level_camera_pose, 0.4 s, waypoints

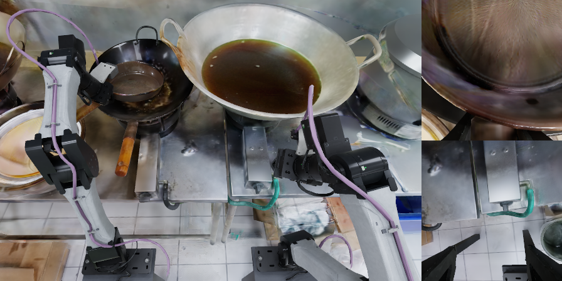R 208 556 298, -16 87 46, 97 23 -10, 56. L -330 601 573, 10 91 41, 94 5 -35, 28. Camera 856, 2 83 56, 100 -3 0
R552639324484587546597523490056 L418650393510591541594505465028

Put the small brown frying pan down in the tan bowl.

L420642396515585550593506463000
